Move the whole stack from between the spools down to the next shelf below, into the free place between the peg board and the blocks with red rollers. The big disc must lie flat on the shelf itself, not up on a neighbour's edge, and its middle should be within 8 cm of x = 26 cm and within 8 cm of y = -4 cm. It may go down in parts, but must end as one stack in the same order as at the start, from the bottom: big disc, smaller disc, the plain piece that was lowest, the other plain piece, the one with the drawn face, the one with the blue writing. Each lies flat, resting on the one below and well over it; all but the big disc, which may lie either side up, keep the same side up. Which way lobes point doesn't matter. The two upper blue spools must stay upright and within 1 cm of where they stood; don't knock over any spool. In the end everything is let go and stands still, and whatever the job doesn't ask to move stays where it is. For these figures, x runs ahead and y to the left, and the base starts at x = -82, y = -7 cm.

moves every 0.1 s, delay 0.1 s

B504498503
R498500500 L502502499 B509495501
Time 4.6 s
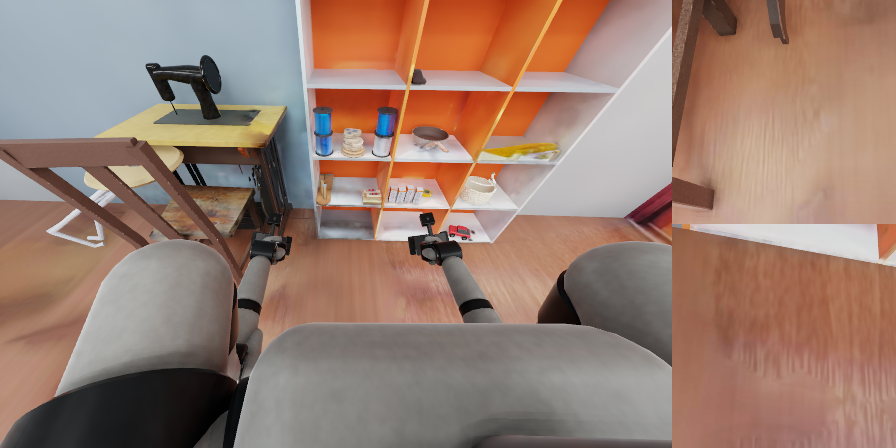C546 R587658382515567573597477501089e576602266 L442658381483568571597524500089e455602266

R498500500 L502503499 B513493500
L501502499 B515491500
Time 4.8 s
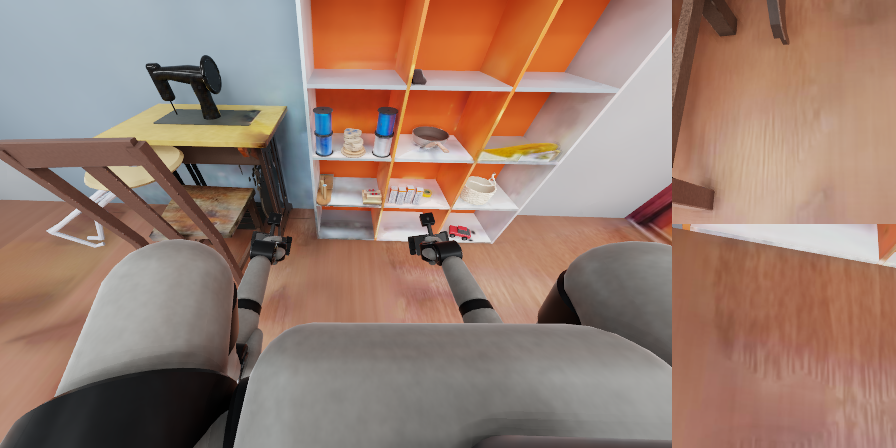C546 R587658382515567573597477501089e576602266 L442658381483568571597524500089e455602266

B516490500
R498500501 B516490500
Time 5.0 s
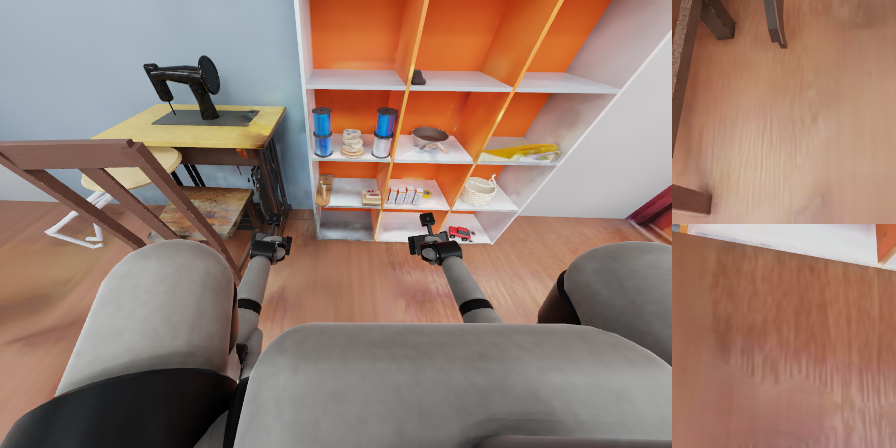C546 R587658382515567573597477501089e576602266 L442658381483568571597524500089e455602266

B517490500
B517490500
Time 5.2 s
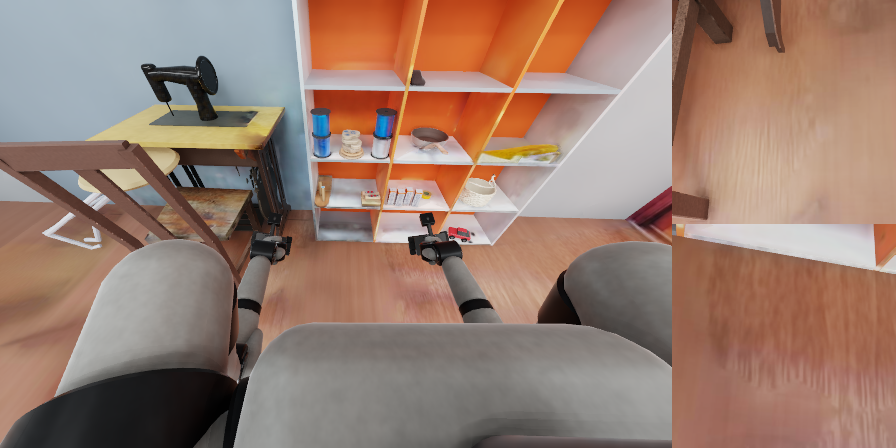C546 R587658382515567573597477501089e576602266 L442658381483568571597524500089e455602266

B517490500
B516490500
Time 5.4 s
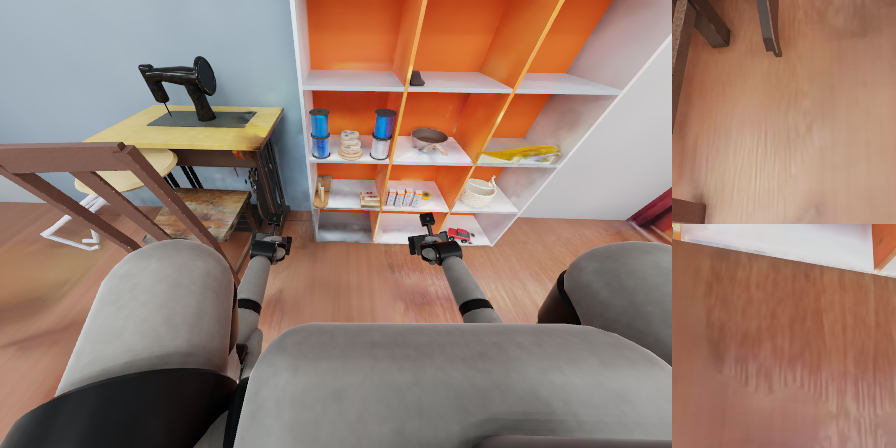C546 R587658382515567573597477501089e576602266 L442658381483568571597524500089e455602266

B516490500
B516490500
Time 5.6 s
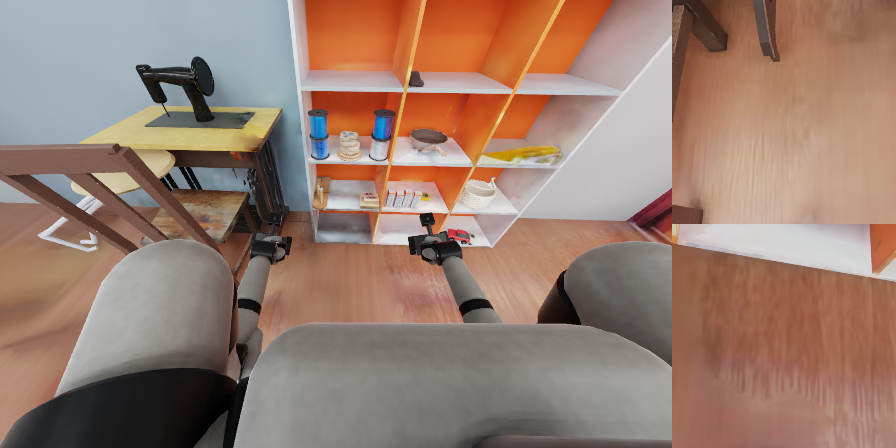C546 R587658382515567573597477501089e576602266 L442658381483568571597524500089e455602266

B516490500
B517490500
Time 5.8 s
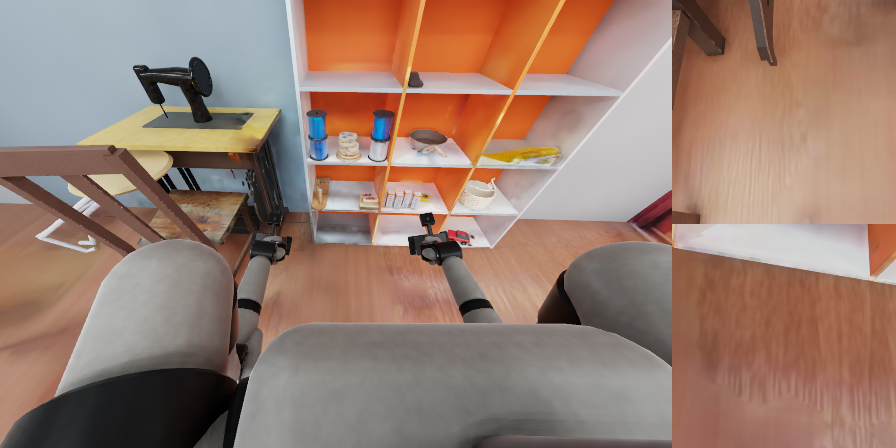C546 R587658382515567573597477501089e576602266 L442658381483568571597524500089e455602266

B517490500
B517490500
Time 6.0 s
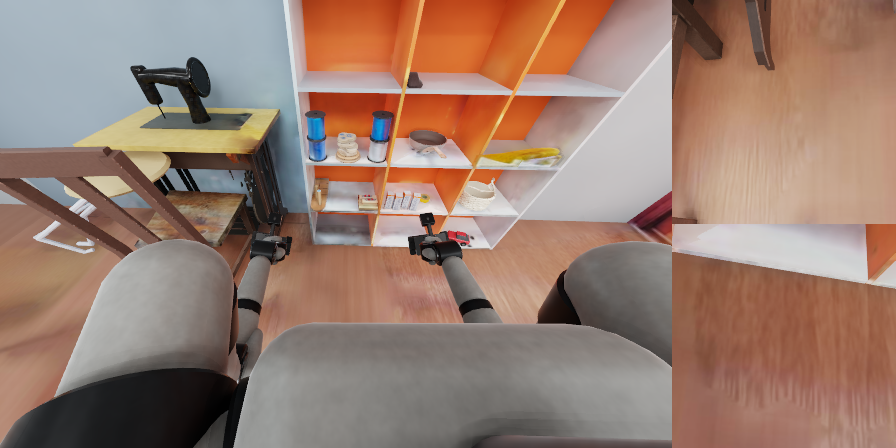C546 R587658382515567573597477501089e576602266 L442658381483568571597524500089e455602266

B517490500
B516490500
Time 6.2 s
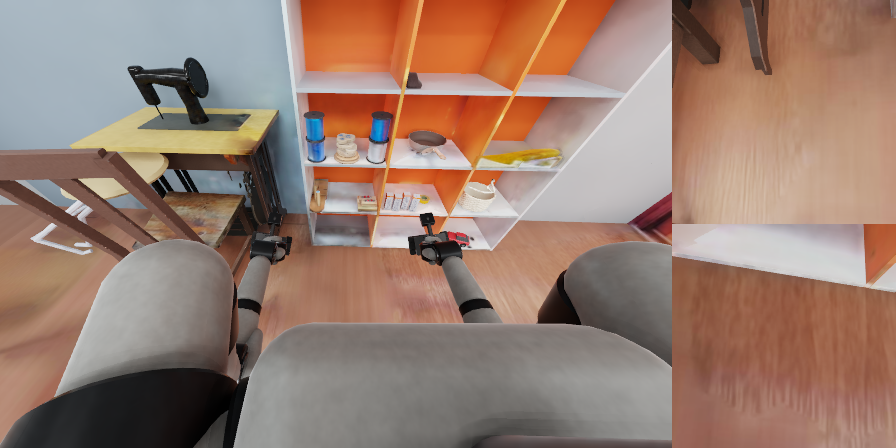C546 R587658382515567573597477501089e576602266 L442658381483568571597524500089e455602266

B516490500
B516490500
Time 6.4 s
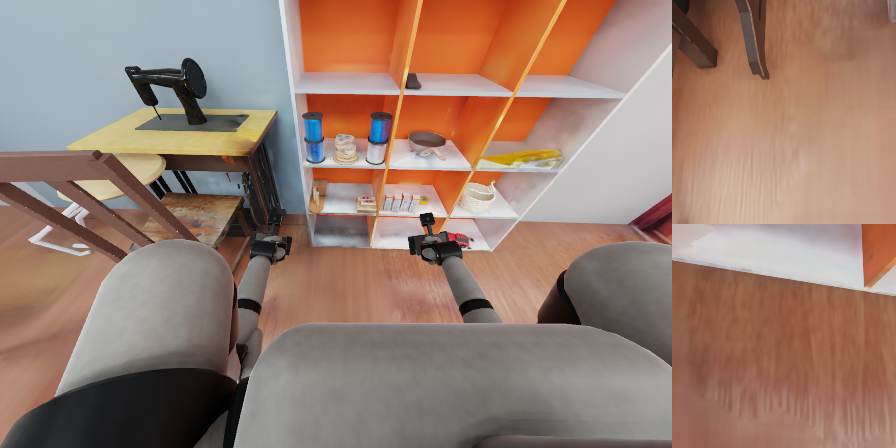C546 R587658382515567573597477501089e576602266 L442658381483568571597524500089e455602266

B516490500
B517490500
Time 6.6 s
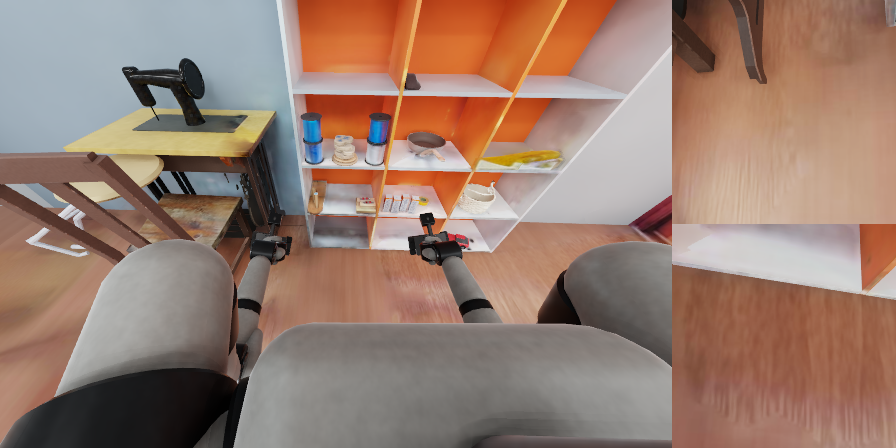C546 R587658382515567573597477501089e576602266 L442658381483568571597524500089e455602266

B517490500
B517491500
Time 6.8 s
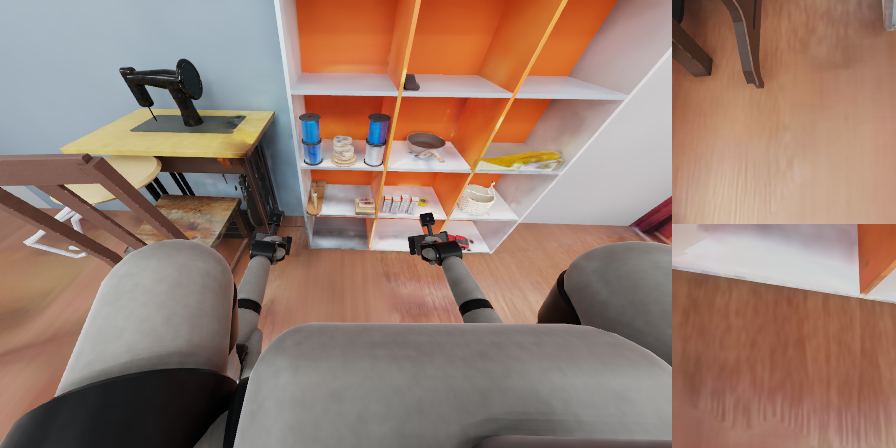C546 R587658382515567573597477501089e576602266 L442658381483568571597524500089e455602266

B517491500
B516490500
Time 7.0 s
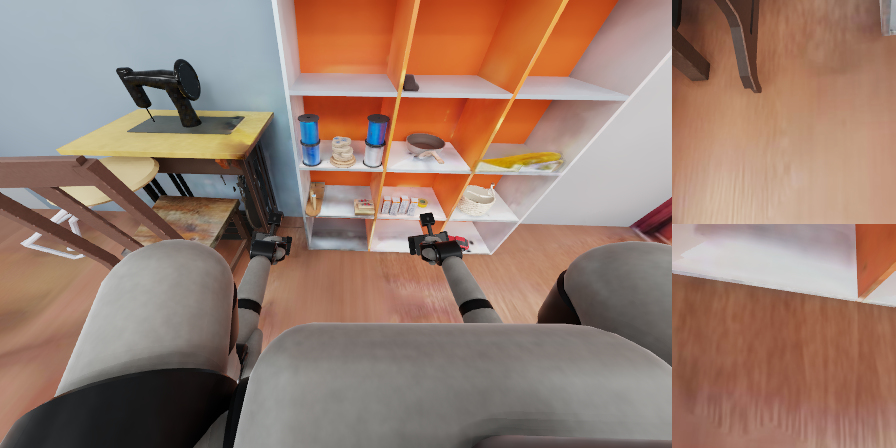C546 R587658382515567573597477501089e576602266 L442658381483568571597524500089e455602266

B516490500
B516490500
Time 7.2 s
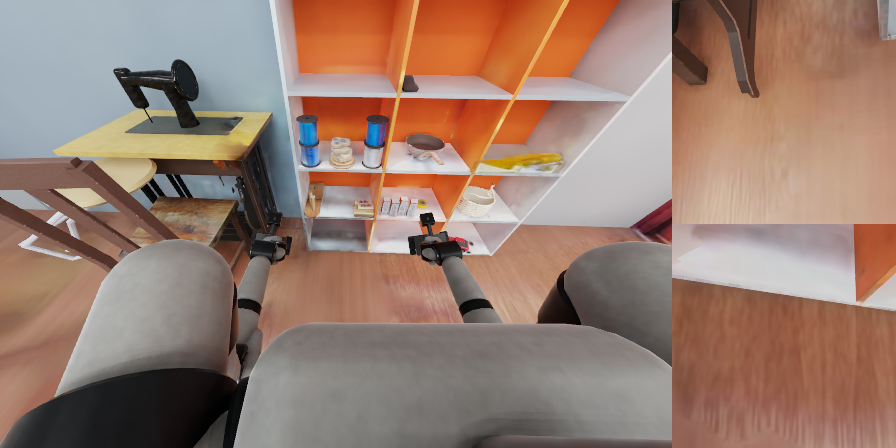C546 R587658382515567573597477501089e576602266 L442658381483568571597524500089e455602266

B516490500
B517490500
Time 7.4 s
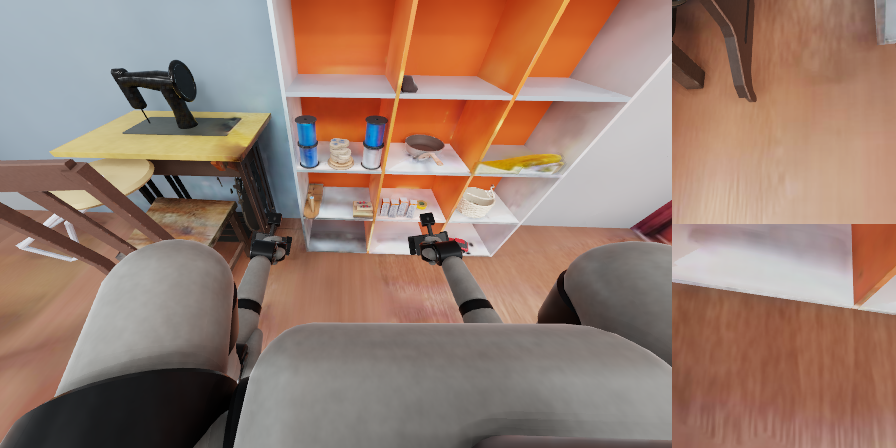C546 R587658382515567573597477501089e576602266 L442658381483568571597524500089e455602266

B517490500
B517490500
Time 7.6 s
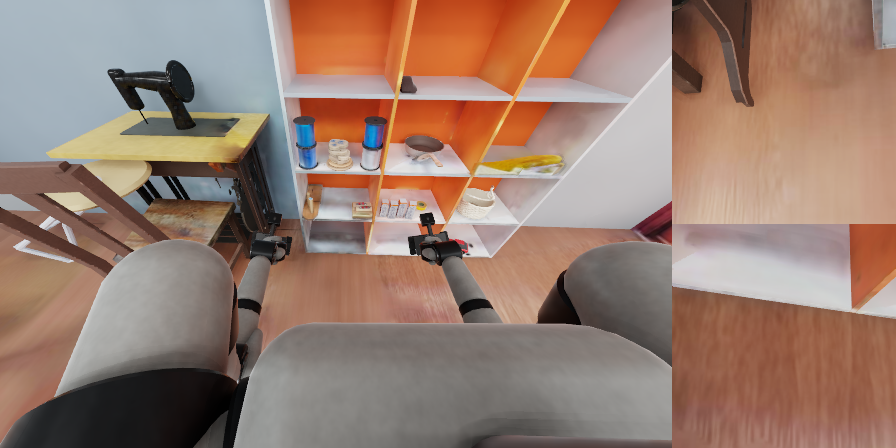C546 R587658382515567573597477501089e576602266 L442658381483568571597524500089e455602266

B516490500
B516490500
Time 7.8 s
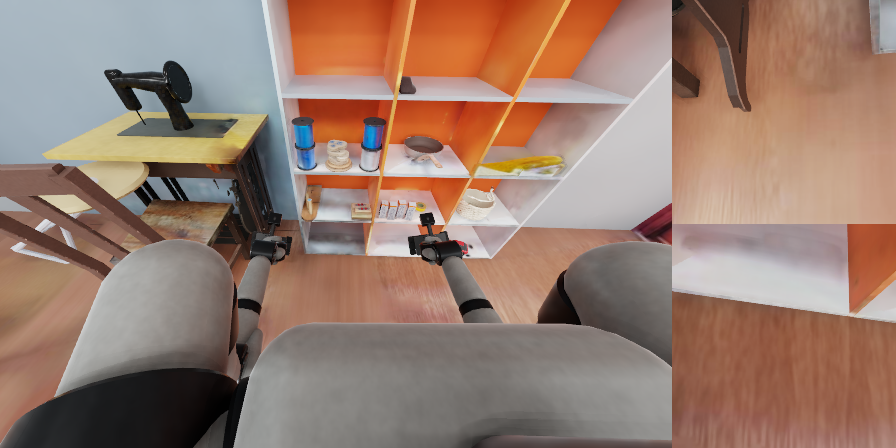C546 R587658382515567573597477501089e576602266 L442658381483568571597524500089e455602266

B516490500
B516490500
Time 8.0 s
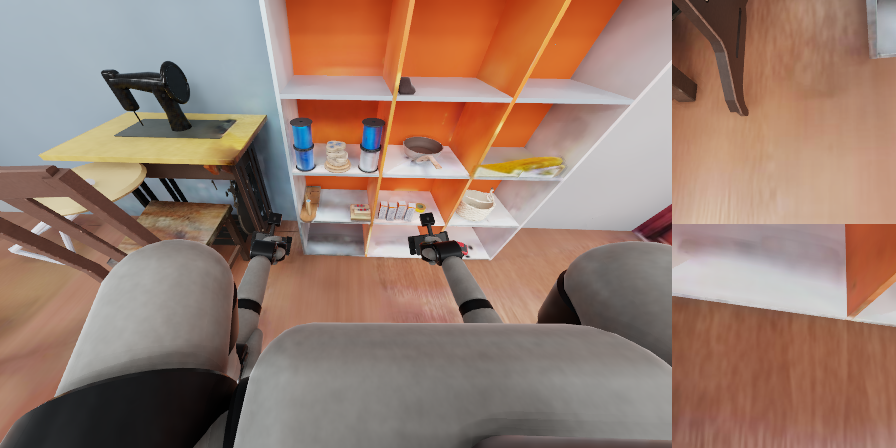C546 R587658382515567573597477501089e576602266 L442658381483568571597524500089e455602266

B517490500
B517490500
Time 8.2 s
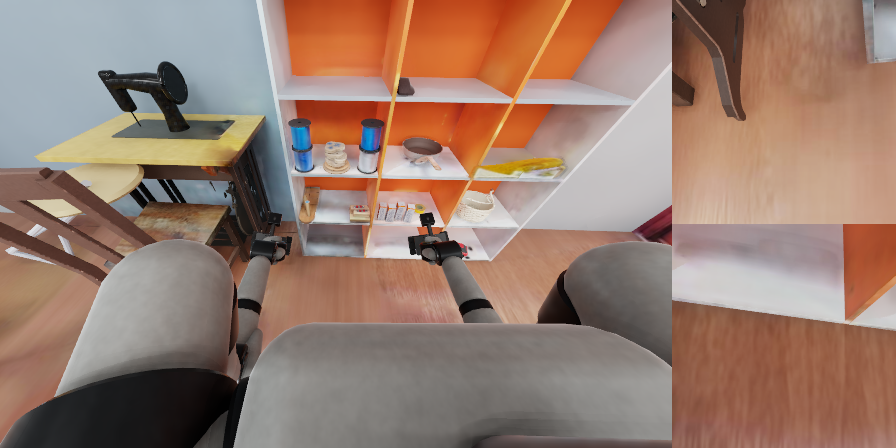C546 R587658382515567573597477501089e576602266 L442658381483568571597524500089e455602266

B517490500
B517490500
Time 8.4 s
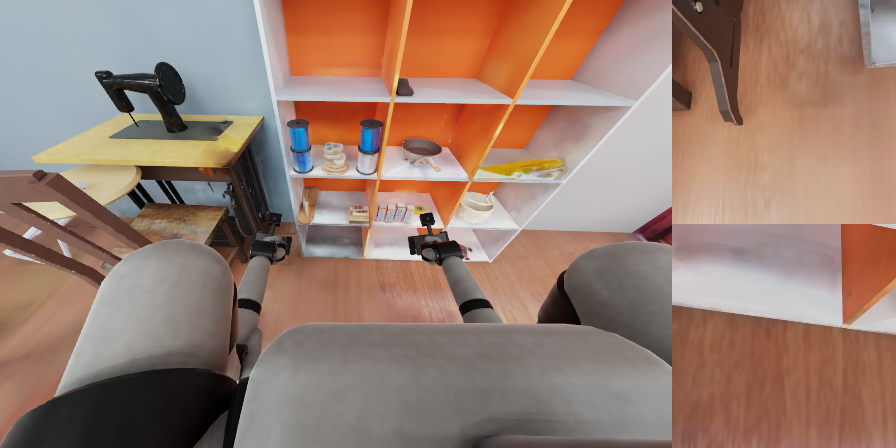C546 R587658382515567573597477501089e576602266 L442658381483568571597524500089e455602266

B516490500
B516490500
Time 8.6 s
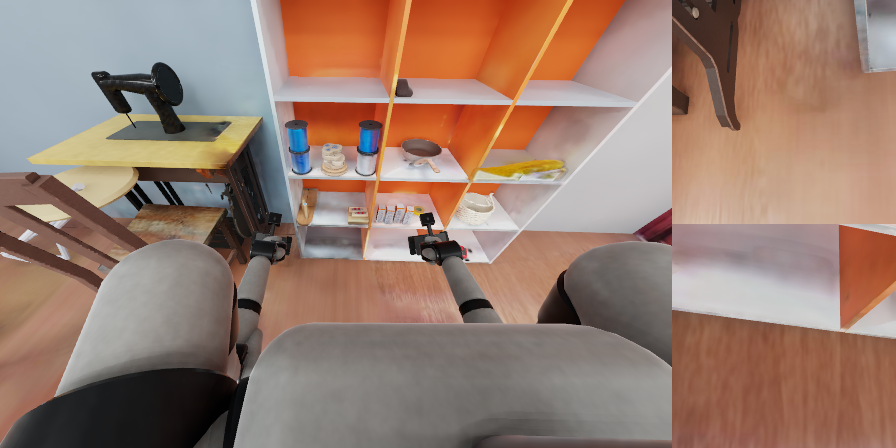C546 R587658382515567573597477501089e576602266 L442658381483568571597524500089e455602266

B516490500
B516490500
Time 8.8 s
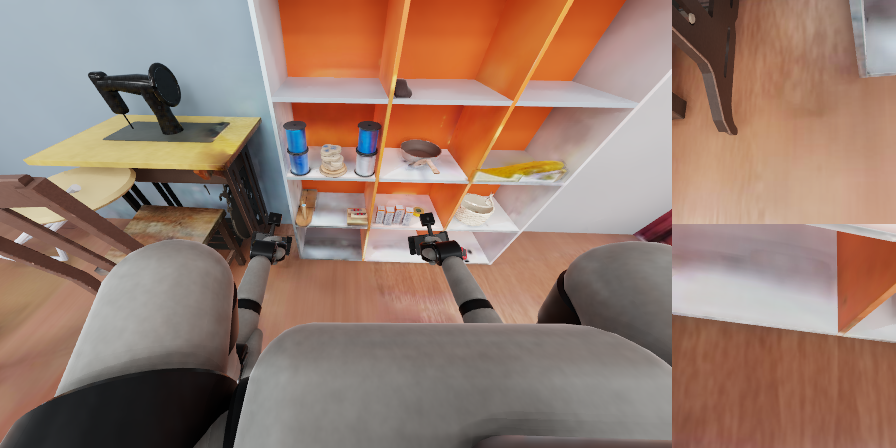C546 R587658382515567573597477501089e576602266 L442658381483568571597524500089e455602266

B517490500
B517491500
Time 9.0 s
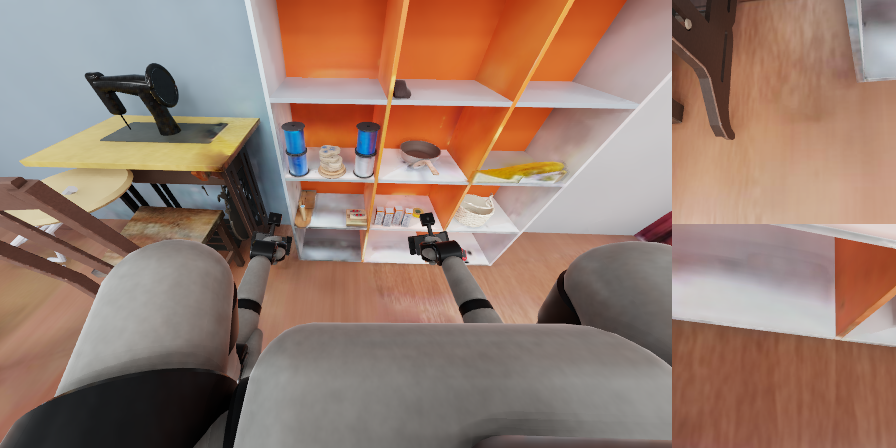C546 R587658382515567573597477501089e576602266 L442658381483568571597524500089e455602266

B517491500
B516490500
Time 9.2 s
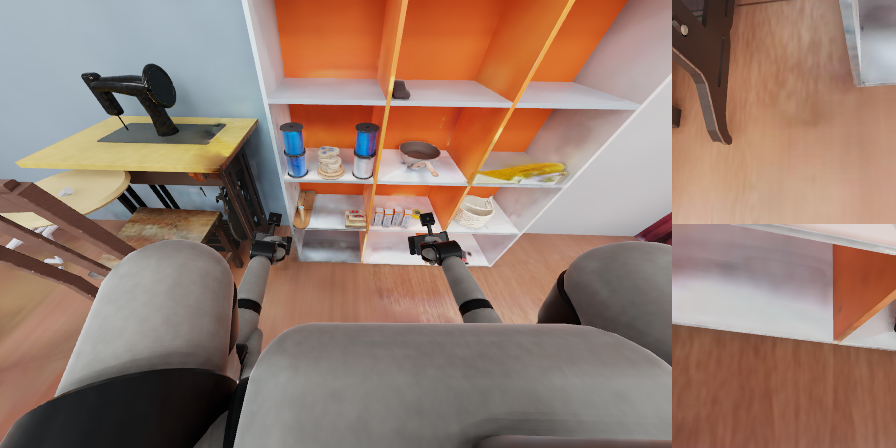C546 R587658382515567573597477501089e576602266 L442658381483568571597524500089e455602266

B516490500
B516490500
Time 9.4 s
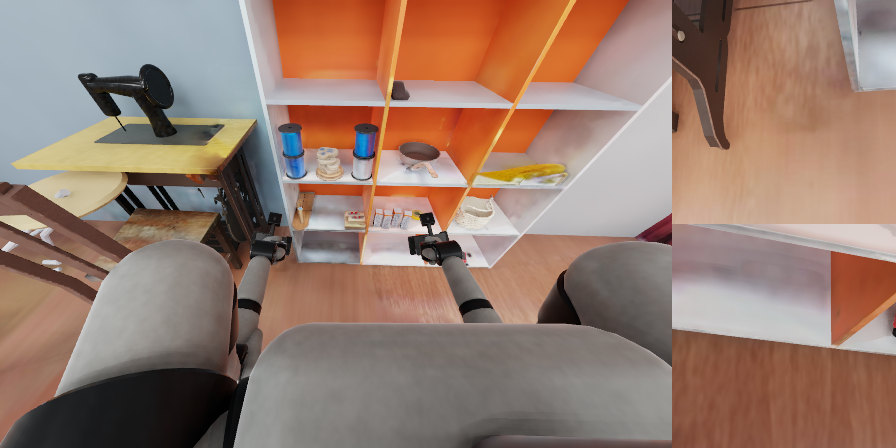C546 R587658382515567573597477501089e576602266 L442658381483568571597524500089e455602266

B516490500
B517490500
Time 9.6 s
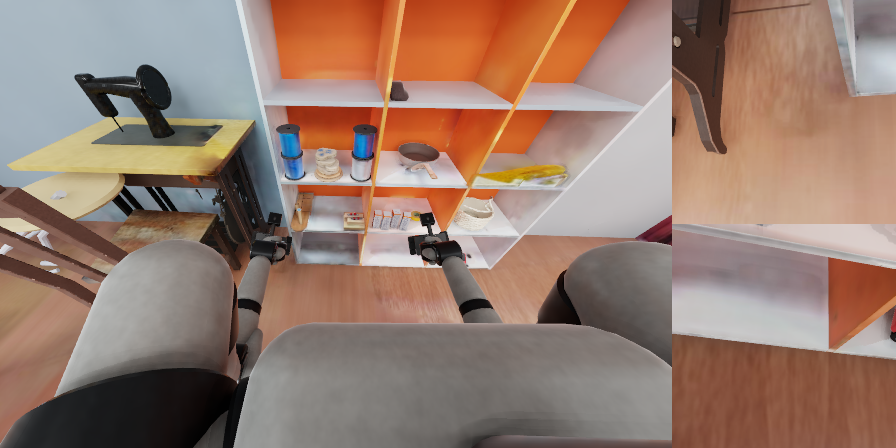C546 R587658382515567573597477501089e576602266 L442658381483568571597524500089e455602266

B517490500
B517490500
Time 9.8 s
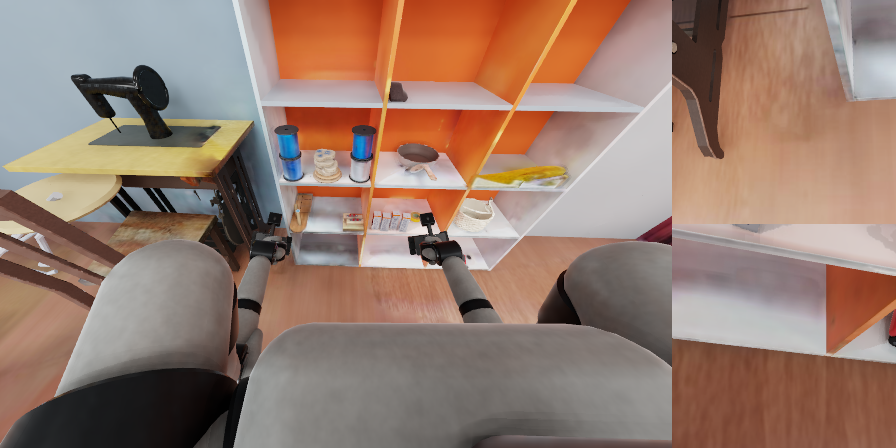C546 R587658382515567573597477501089e576602266 L442658381483568571597524500089e455602266

B517490500
B516490500
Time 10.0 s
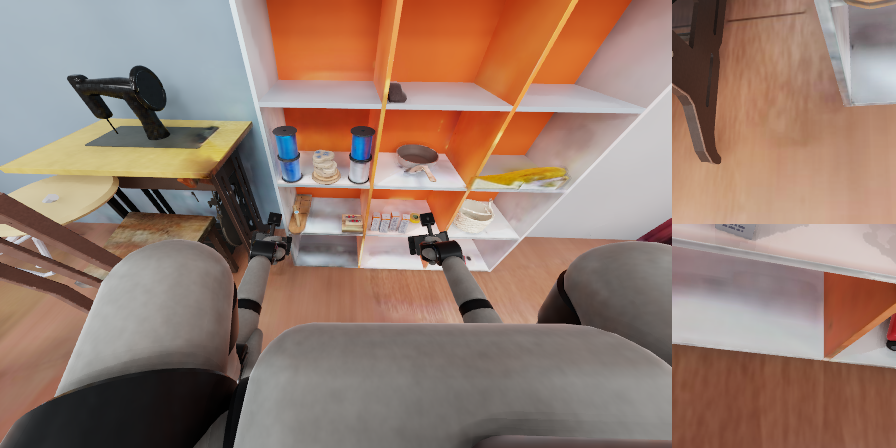C546 R587658382515567573597477501089e576602266 L442658381483568571597524500089e455602266

B516490500
B516490500
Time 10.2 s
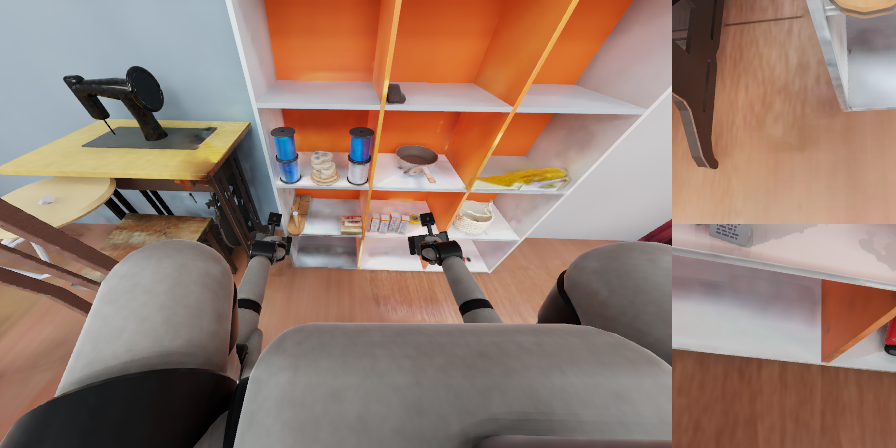C546 R587658382515567573597477501089e576602266 L442658381483568571597524500089e455602266

B516490500
B517490500
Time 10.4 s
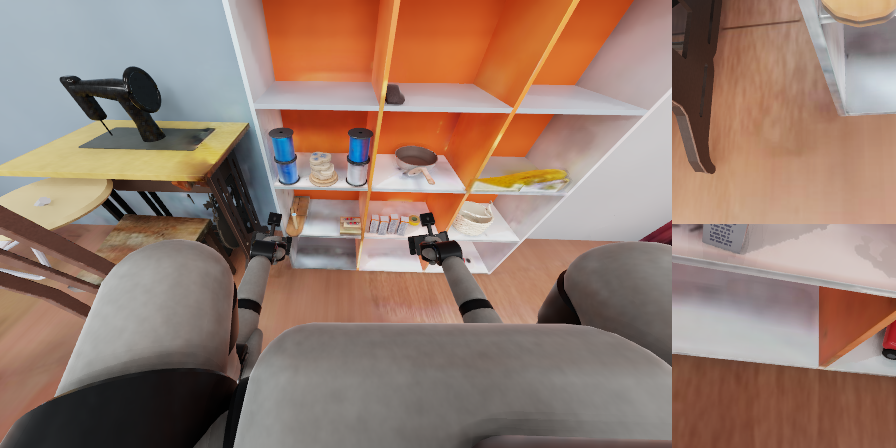C546 R587658382515567573597477501089e576602266 L442658381483568571597524500089e455602266

B517490500
B517490500
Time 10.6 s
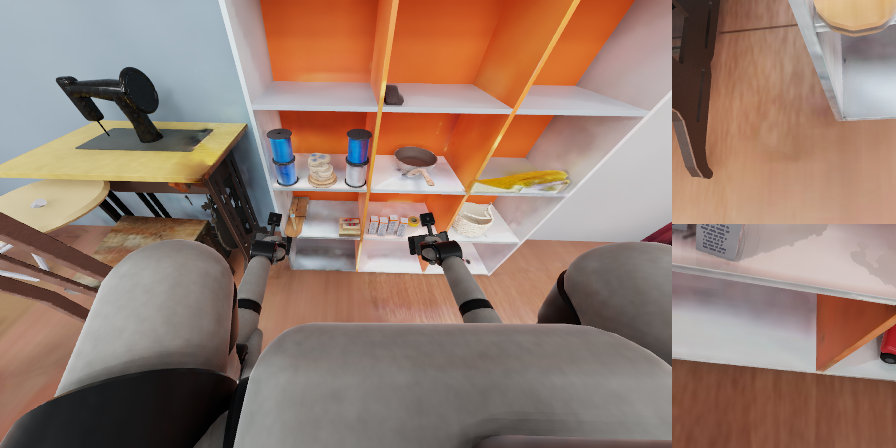C546 R587658382515567573597477501089e576602266 L442658381483568571597524500089e455602266

B517490500
B516490500
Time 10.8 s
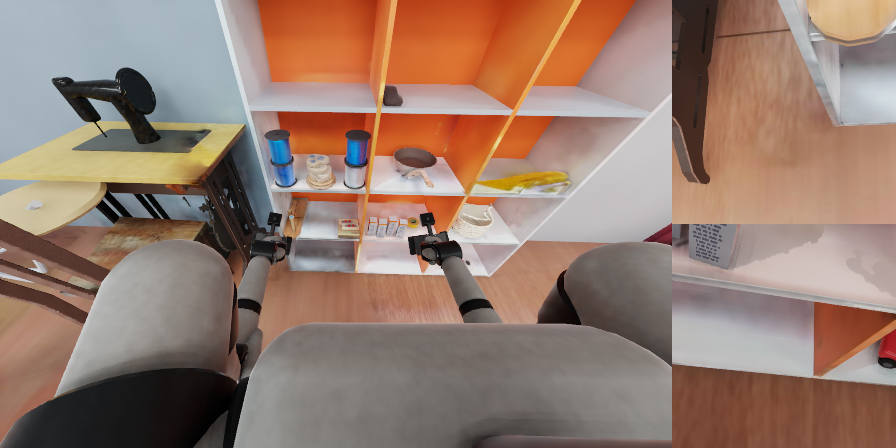C546 R587658382515567573597477501089e576602266 L442658381483568571597524500089e455602266

B516490500
B516490500
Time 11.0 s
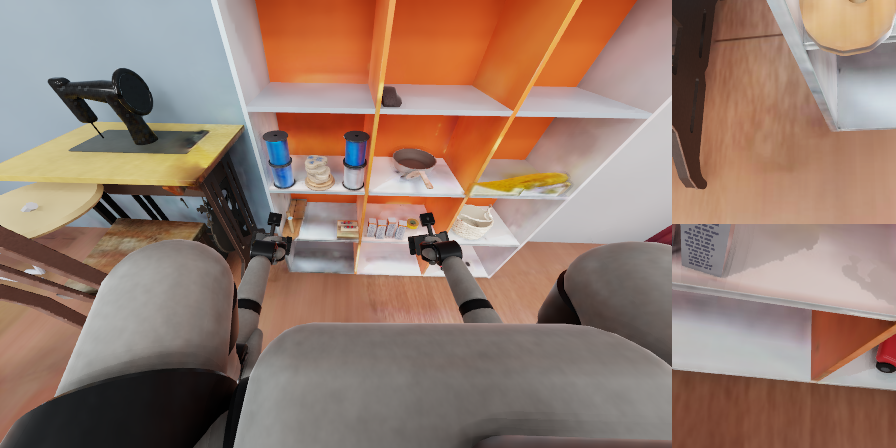C546 R587658382515567573597477501089e576602266 L442658381483568571597524500089e455602266

B516491500
B516491500
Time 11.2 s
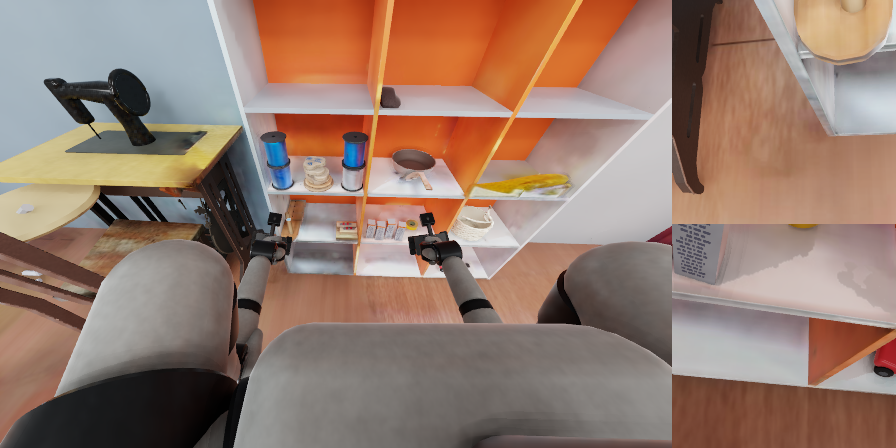C546 R587658382515567573597477501089e576602266 L442658381483568571597524500089e455602266

B517490500
B517490500
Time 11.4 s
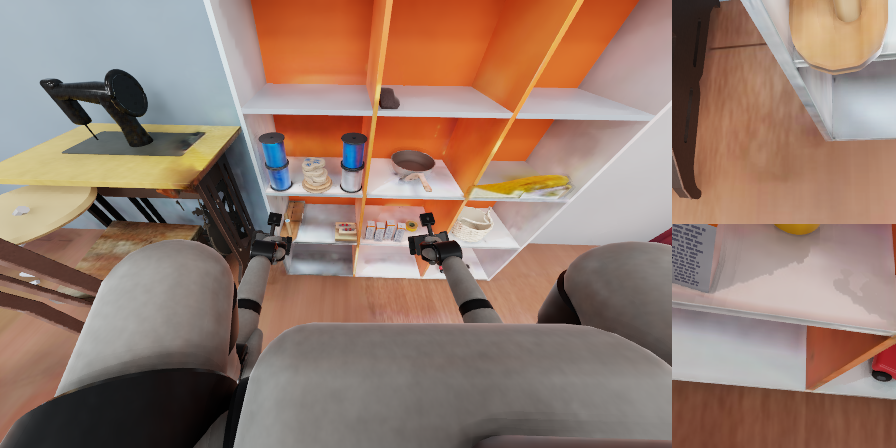C546 R587658382515567573597477501089e576602266 L442658381483568571597524500089e455602266

B517490500
B517490500
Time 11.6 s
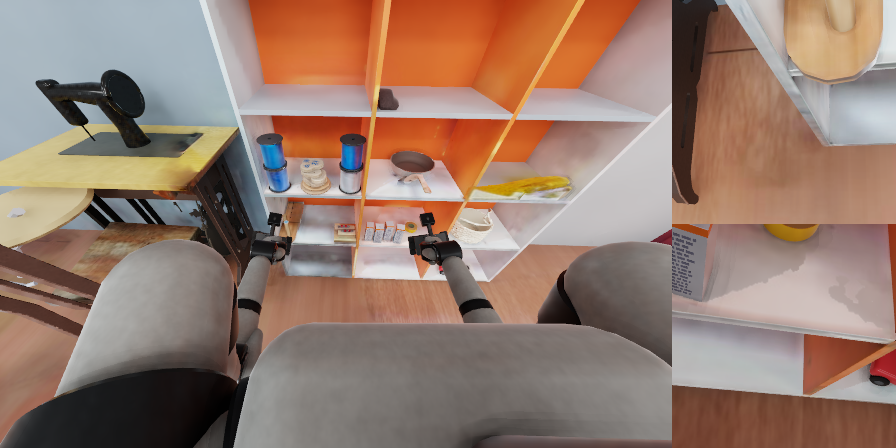C546 R587658382515567573597477501089e576602266 L442658381483568571597524500089e455602266

B516490500
B516490500
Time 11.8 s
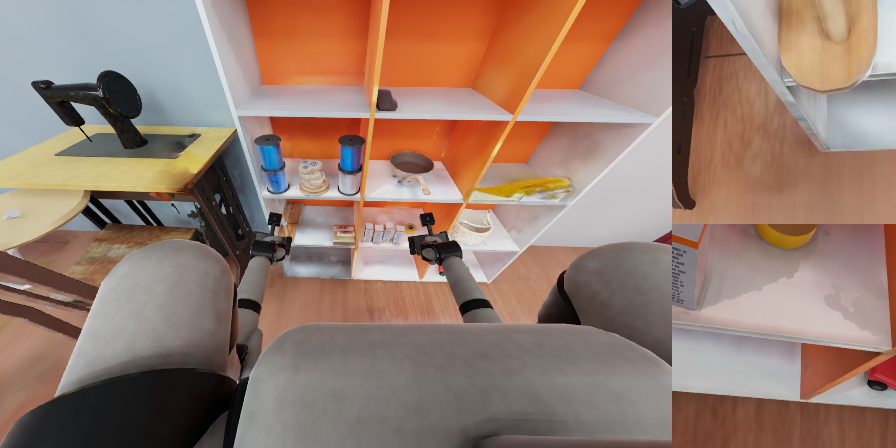C546 R587658382515567573597477501089e576602266 L442658381483568571597524500089e455602266

B516490500
B512493500
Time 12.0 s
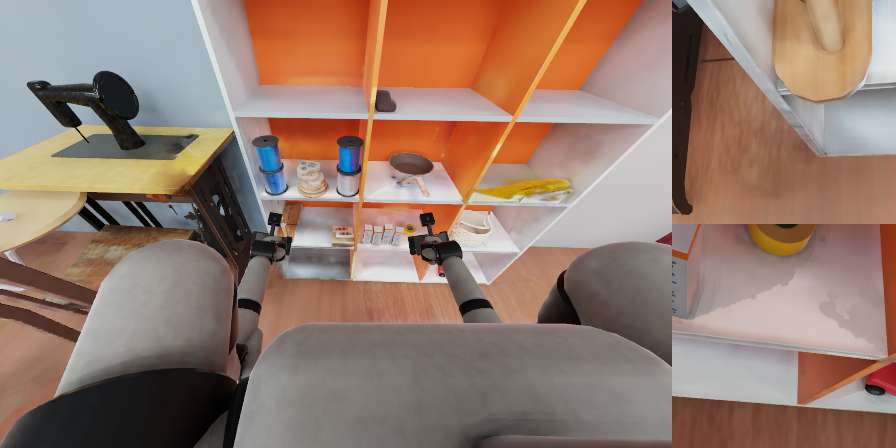C546 R587658382515567573597477501089e576602266 L442658381483568571597524500089e455602266

B508495500
hold
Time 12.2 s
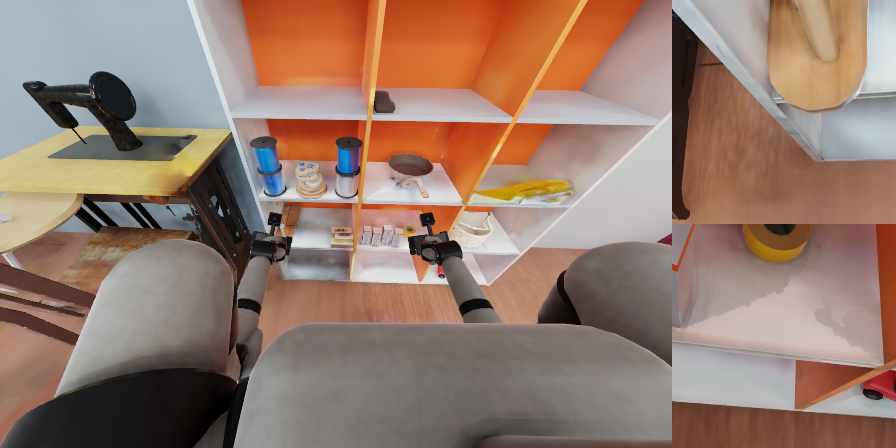C546 R587658382515567573597477501089e576602266 L442658381483568571597524500089e455602266

hold
hold
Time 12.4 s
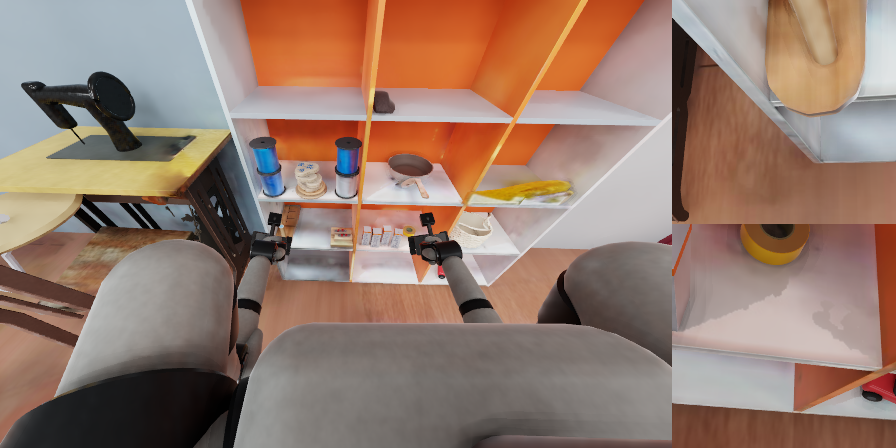C546 R587658382515567573597477501089e576602266 L442658381483568571597524500089e455602266

hold
L506495502503502502500
L511489504506504505500
L519483506511507508500
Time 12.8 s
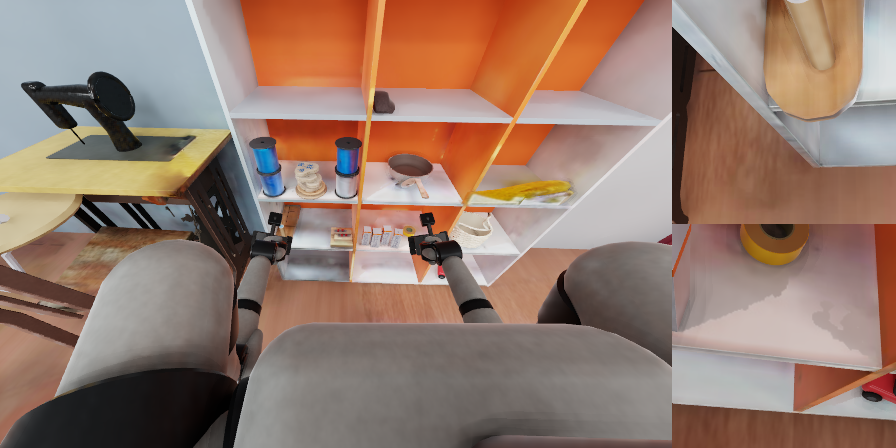C546 R587658382515567573597477501089e576602266 L443656382484566573597525499089e455602266

L521481506513507510500
L521481505513507510494e509507487
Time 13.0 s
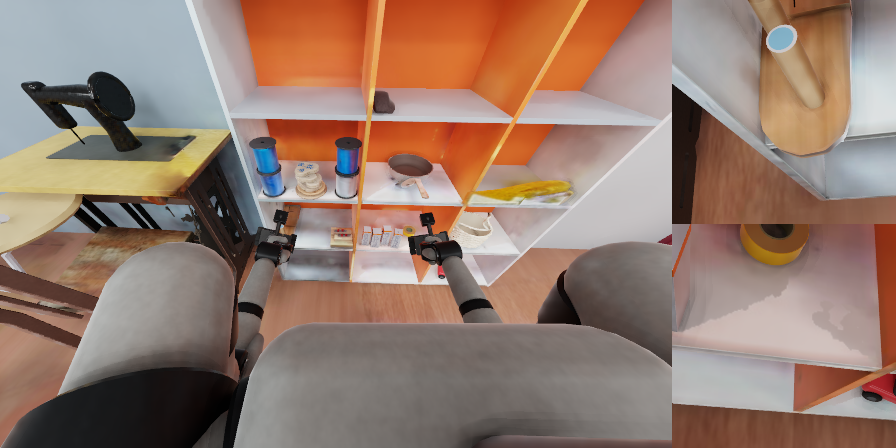C546 R587658382515567573597477501089e576602266 L447652384484558580595531496089e455603264

L522479506513508510494e511507489
L526479506513508508494
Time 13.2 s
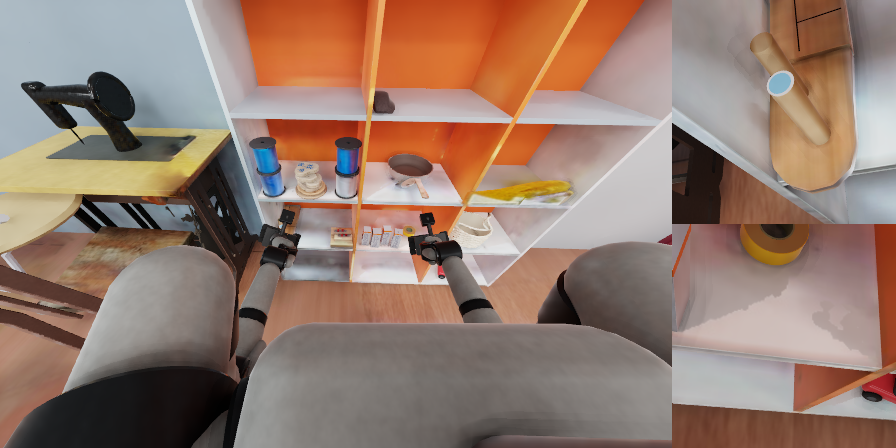C546 R587658382515567573597477501089e576602266 L451648385483549586591540495085e456604262

L527479506513509509500
L525478507513508510500
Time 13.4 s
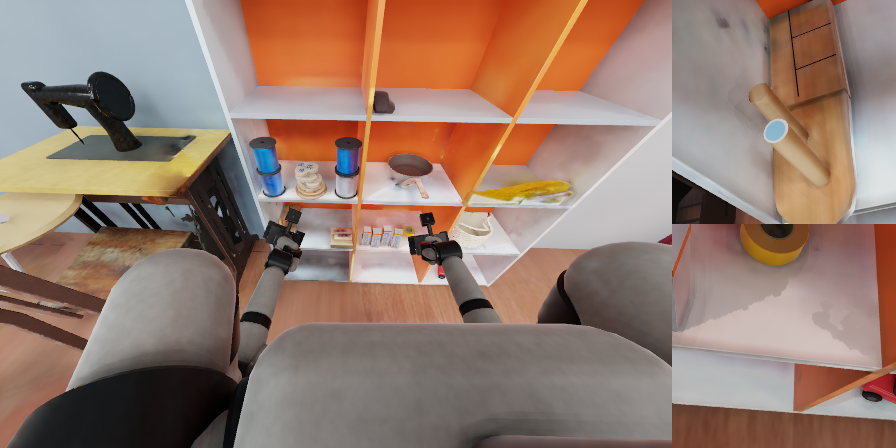C546 R587658382515567573597477501089e576602266 L456643387487540591589546493082e457605260

L521478507513507510500e510504497
L521478507513508510494e514505498
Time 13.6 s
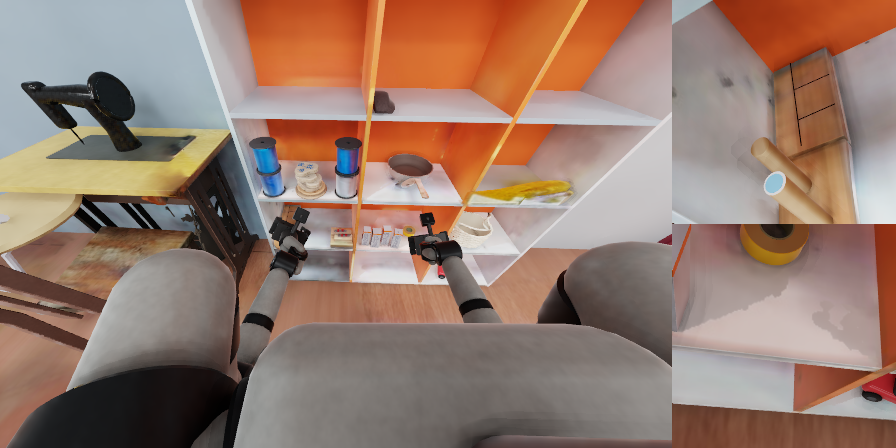C546 R587658382515567573597477501089e576602266 L461638388489529595584553493082e458605260

L524481506512508508494
L523483505512508509495
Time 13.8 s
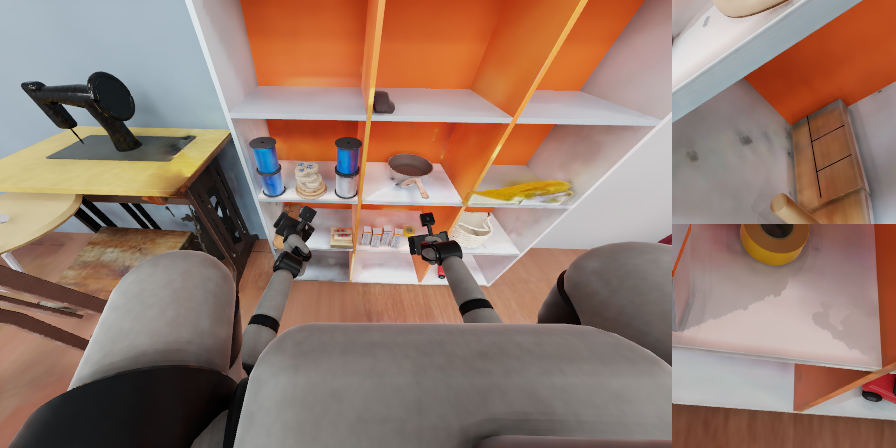C546 R587658382515567573597477501089e576602266 L466633390493519598580560494077e460605260

L524481506513508510500
L520480507512507508500e514502505
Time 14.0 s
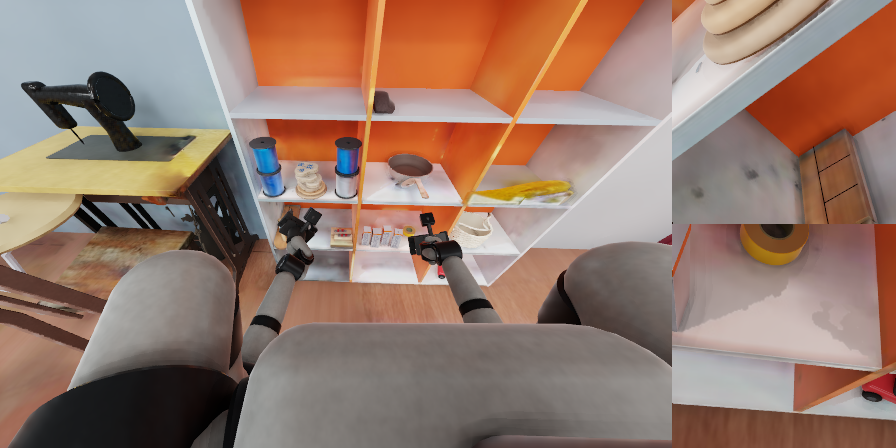C546 R587658382515567573597477501089e576602266 L469631390496513599577563494075e460605260

L513482507509505507500e518504503
L508492504504502502500
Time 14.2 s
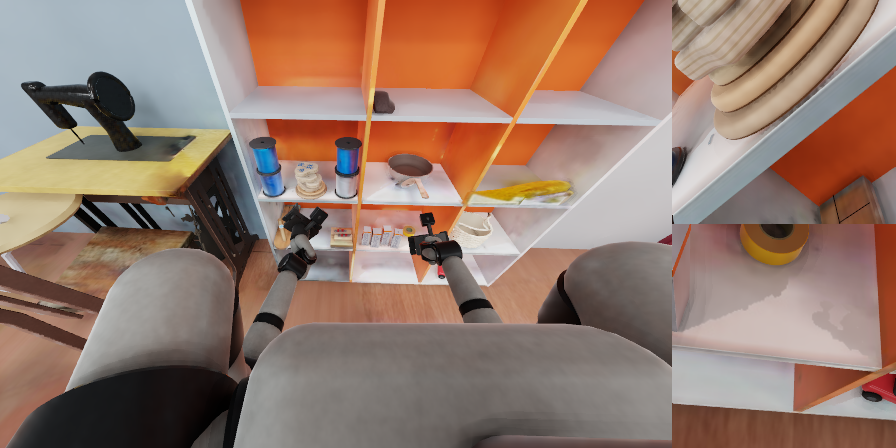C546 R587658382515567573597477501089e576602266 L474625392502501600571570498074e462605262

L505503500
L502505499
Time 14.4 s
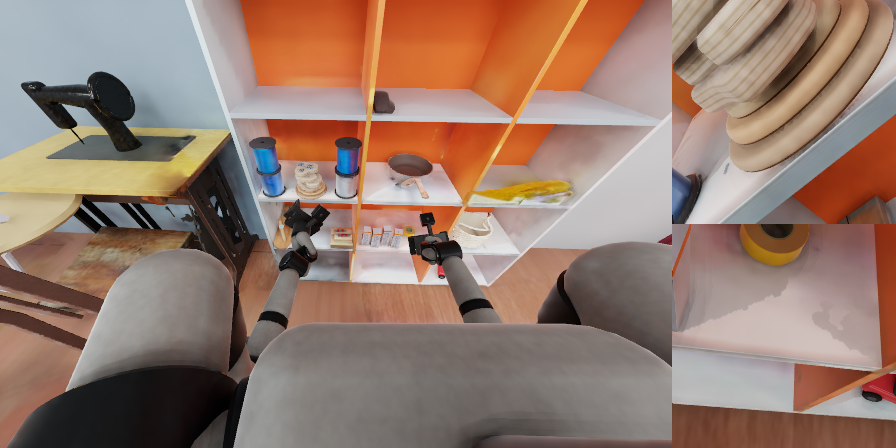C546 R587658382515567573597477501089e576602266 L475623393503499600570571498074e464606262

L501503499
L502502499
